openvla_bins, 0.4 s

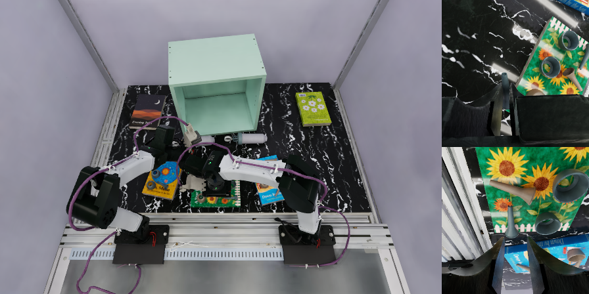R 20 174 915, 1 49 87, 1 -87 49, 27. L -92 67 977, 79 8 61, 45 59 -67, 9. Camera 957, -2 -51 -86

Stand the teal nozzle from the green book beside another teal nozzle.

128 128 128 128 127 128 78 149 125 128 157 171 140 7
